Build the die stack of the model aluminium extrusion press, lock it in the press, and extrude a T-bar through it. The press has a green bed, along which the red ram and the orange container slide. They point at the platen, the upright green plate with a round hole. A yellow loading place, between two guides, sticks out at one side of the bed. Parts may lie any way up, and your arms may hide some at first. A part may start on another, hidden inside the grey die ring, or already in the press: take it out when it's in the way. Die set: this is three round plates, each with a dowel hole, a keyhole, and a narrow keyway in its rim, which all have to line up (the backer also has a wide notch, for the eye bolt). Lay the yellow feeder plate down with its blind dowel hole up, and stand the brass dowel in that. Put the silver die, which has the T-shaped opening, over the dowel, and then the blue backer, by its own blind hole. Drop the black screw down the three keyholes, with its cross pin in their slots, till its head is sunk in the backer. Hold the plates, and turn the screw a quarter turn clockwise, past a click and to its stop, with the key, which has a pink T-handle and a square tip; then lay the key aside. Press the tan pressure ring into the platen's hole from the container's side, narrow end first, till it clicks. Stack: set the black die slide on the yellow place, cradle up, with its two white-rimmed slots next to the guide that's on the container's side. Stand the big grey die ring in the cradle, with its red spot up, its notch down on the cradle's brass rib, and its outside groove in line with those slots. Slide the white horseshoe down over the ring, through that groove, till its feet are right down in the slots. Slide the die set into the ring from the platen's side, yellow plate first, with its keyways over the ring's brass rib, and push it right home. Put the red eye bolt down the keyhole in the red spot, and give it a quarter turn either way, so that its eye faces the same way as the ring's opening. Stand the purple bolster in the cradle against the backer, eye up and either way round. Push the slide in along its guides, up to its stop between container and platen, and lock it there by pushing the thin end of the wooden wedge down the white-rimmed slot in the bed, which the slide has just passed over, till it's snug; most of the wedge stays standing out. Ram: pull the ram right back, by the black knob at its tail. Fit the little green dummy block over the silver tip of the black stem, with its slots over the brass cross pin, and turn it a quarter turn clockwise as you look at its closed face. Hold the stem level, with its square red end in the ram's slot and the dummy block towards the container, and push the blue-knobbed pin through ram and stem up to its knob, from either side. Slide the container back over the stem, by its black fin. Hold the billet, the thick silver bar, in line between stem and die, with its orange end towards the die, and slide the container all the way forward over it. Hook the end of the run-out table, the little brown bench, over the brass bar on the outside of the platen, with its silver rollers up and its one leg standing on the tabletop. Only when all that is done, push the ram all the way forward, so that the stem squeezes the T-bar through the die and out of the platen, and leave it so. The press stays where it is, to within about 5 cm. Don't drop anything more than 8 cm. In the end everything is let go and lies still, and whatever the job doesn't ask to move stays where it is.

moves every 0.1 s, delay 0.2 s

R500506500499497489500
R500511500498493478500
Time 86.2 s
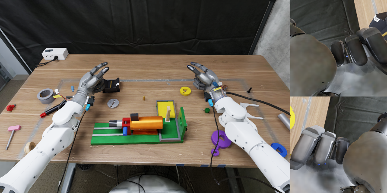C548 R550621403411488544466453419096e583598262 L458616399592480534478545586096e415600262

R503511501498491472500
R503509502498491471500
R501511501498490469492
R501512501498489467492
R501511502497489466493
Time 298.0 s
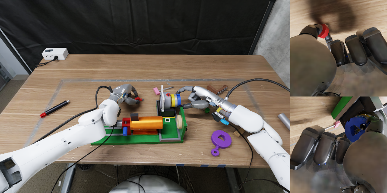C548 R536641370417556500500500400055e585599257 L489656388543589516468498595003e412593275

hold
hold
hold
L500501500501500500533
L500501500501500500533
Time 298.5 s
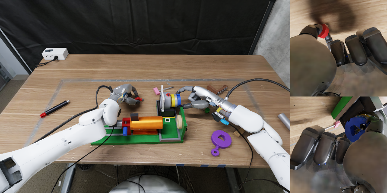C548 R536641370417556500500500400055e585599257 L489656388542589515468499595003e412593275

L499502499500500500519
L499502499
hold
hold
hold
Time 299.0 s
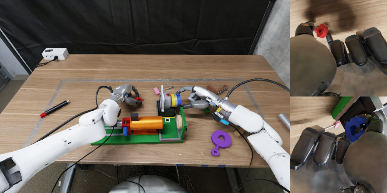C548 R536641370417556500500500400055e585599257 L490656388543589516468498595031e412593275

L497490499
L494481498
L497468500501503504500
L501462501501505509500
L510452507502510516500
L517447509502514522500
L521440513503517526500
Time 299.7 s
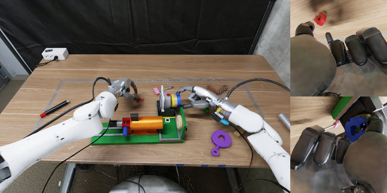C548 R536641370417556500500500400055e585599257 L488646386534593513473497596031e408588278

L523437514504518527500
L523434515504518528500
L525433514504519528500
L525432514504519528500
L523433514504518529500
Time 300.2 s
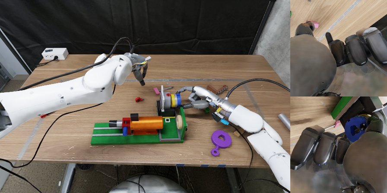C548 R536641370417556500500500400055e585599257 L497622389491599510506490599031e411566300

L523437514504517527500
L522442513504516524500
L519448511503514522500
L518452509503513521500
L513469506503508512500
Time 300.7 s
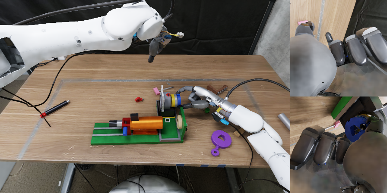C548 R536641370417556500500500400055e585599257 L506595394451584522539498592031e425541315

L507485503502503504500
L501498500
hold
hold
hold
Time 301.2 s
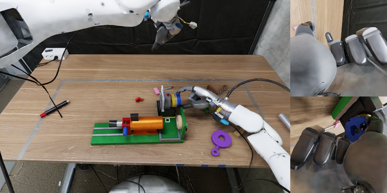C548 R536641370417556500500500400055e585599257 L510586395442576529547502588031e432531317

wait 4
R499500500500501501500
R498500500500502502500
R497501500500502503500
R497501500500502503500
R498501500
hold
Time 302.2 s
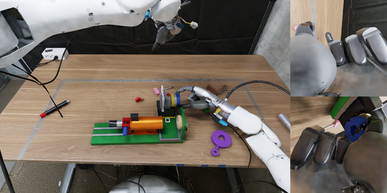C548 R535641370416554502497500400055e584600257 L510585395442576530547502588031e432531317

hold
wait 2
R498500501
R496500500
R495500500
R495500499
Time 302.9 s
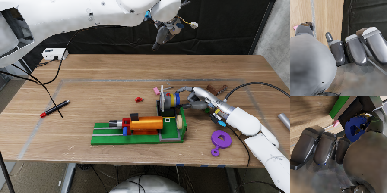C548 R535641370415553503496500400055e584600256 L510585395442576530547502588031e432531317

R495500499
R494501499
R494501499
R494501499
R495500499
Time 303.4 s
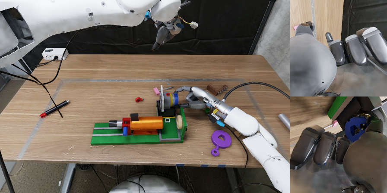C548 R533641370415553503496500400055e583601256 L510585395442576530547502588032e432531317

R496500499
R495500500
R494501500
R494500499
R494500499
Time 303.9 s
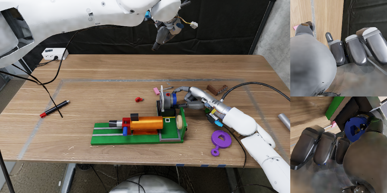C548 R531641370415553503496500400055e582601255 L510585395442576530547502588032e432531317

R496500500
R497500500
R498500500
hold
hold
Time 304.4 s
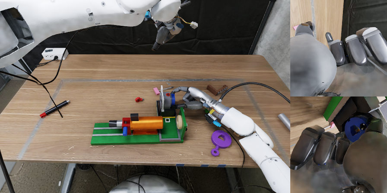C548 R530641370415553503496500400055e582601255 L510585395442576530547502588032e432531317

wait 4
R499500500
R498500500
R497500500
R496500500
R498500500
hold
hold
hold
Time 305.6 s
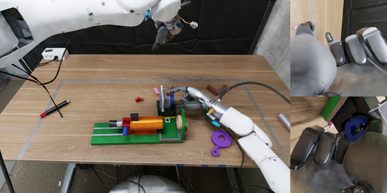C548 R529641370415553503497500400055e581601255 L510585395442576530547502588032e432531317

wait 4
R499500499500501500515
R499500499500501500515
R499501499500500501508
R498502498
R498502498
R498501498
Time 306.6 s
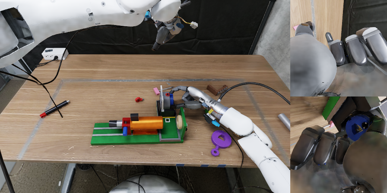C548 R529641370415553504496500400065e581602254 L510585395442576530547502588032e432531317

R498501498
R505501499
R510501499
R512501500
R514500502500501499495
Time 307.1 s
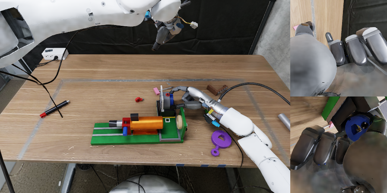C548 R529641370415552503496500400065e581601255 L510585395442576530547502588032e432531317

R515499504500501499495
R512499504
R508499504501501499485
R505498504501501499485
R503498504500501499482
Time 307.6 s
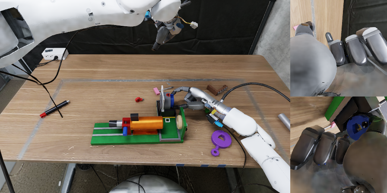C548 R531641370415552502497500400058e582601256 L510585395442576530547502588032e432531317

R502498505500501499482
R502498504500501500468
R501498505500501500468
R502498505500501500468
R502498504
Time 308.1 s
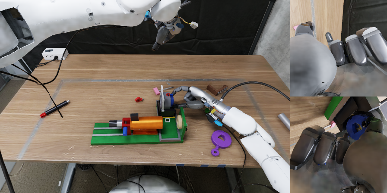C548 R531641370415553502497500400053e582601256 L510585395442576530547502588032e432531317

R503498504
R503498504
R504498504
R504498504
R504498504
R504498504
R501498504
R498498504
R496498504
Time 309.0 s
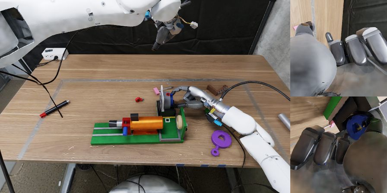C548 R530640370415553502497500400053e582601256 L510585395442576530547502588032e432531317

R500500500500500500490
R500500500
R503499501
R503499502
R503499502
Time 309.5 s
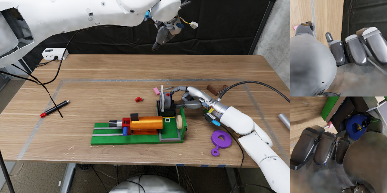C548 R528640370415553502498499400053e582601255 L510585395442576530547502588032e432531317

R503499502
R503499502
R503499502500501500514
R503500502500501500513
R503500502500500500511
hold
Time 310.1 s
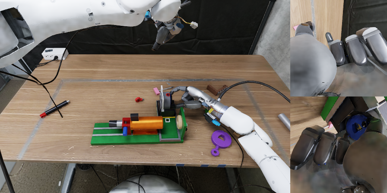C548 R528640370415553502498499400056e582601255 L510585395442576530547502588032e432531317

hold
hold
hold
R504501499
R507500500
R508500500
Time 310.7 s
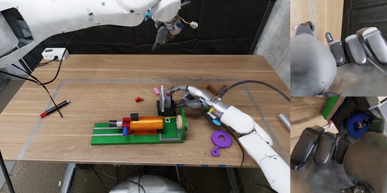C548 R529640370415553502498499400060e582601256 L510585395442576530547502588032e432531317

R506499502501501500478
R503499504501501500478
R502499504500500500469
R500498504500500500480
R500498503500500500494
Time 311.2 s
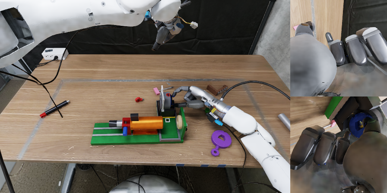C548 R531640371415553502497500400033e583601256 L510585395442576530547502588032e432531317

hold
hold
hold
R496501500
R494501499
R491500499
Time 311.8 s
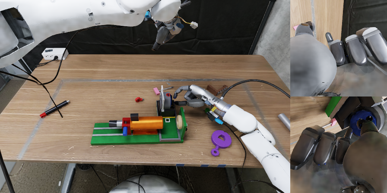C548 R531640372415553502497500400017e582600257 L510585395442576530547502588032e432531317

R490500499
R490500498
R490500498
R491500498
R492500499
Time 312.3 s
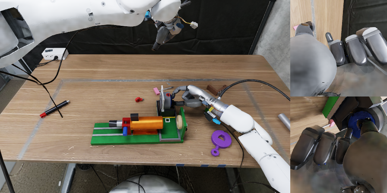C548 R529640372415553502497500400017e582601256 L510585395442576530547502588032e432531317

R494500499
R494500499
R493500499
R493500499
R495500499
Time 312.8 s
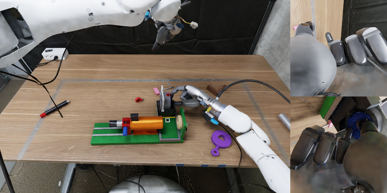C548 R527640371415553502497500400017e581601256 L510585395442576530547502588032e432531317

R496500499
R496500499
R497501499
R500500500
hold
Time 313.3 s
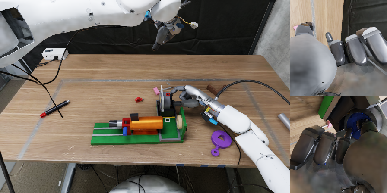C548 R526640372415553502497500400017e581601256 L510585395442576530547502588032e432531317

hold
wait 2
R509499500
R519499501
R522488504503500496500
R520476507505501493500
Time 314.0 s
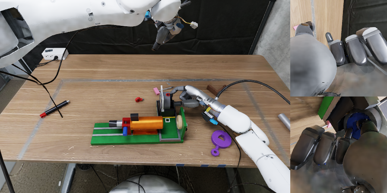C548 R527640371415552501498499400017e581601256 L510585395442576530547502588032e432531317

R510463508509500488500
R503460508512499484500
R494460509516499480500
R488465509517499476500
R479472508517499472500
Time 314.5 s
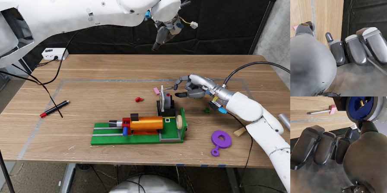C548 R531627375427568508500513401017e587600253 L510585395442576530547502588032e432531317

R473476508516500470500
R465483506513499470500
R460488506511499470500e495496520
R455496506508498469500
R451501505504497468500
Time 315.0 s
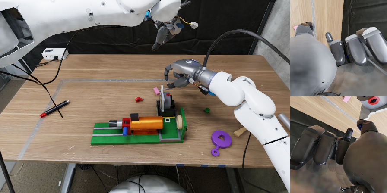C548 R520619380472592528513532406017e586599255 L510585395442576530547502588032e432531317

R448508506500496470505
R444512507499495472505
R449520507497495475500
R451524505495494478500
R459528504496495483500
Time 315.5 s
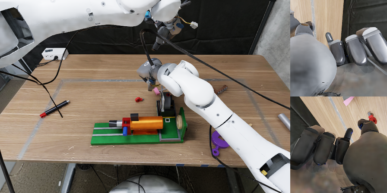C548 R500627382524593528533519407020e573595274 L510585395442576530547502588032e432531317

R464530503497496486500
R471533500497497489500
R474532499497498492500
R485518501498499496500
R494505501
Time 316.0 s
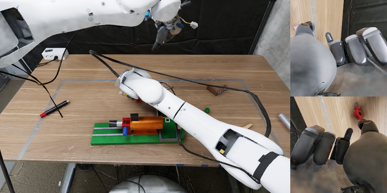C548 R482644383547585524542502409020e553589286 L510585395442576530547502588032e432531317

R499498503
hold
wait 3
R505507503500501500500
R510513505500502500500
R512514505500503500500
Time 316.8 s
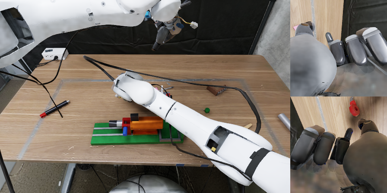C548 R480647383549584523543500410020e549588287 L510585395442576530547502588032e432531317

R511513504
R510512503
R510511503500502499500
R511510503
R507507501
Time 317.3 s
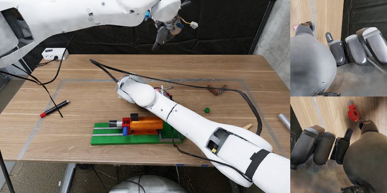C548 R483652385548585522540501409020e549588287 L510585395442576530547502588032e432531317

R506506501
R507507502
R509508503
R509507502
R507505501500501499479
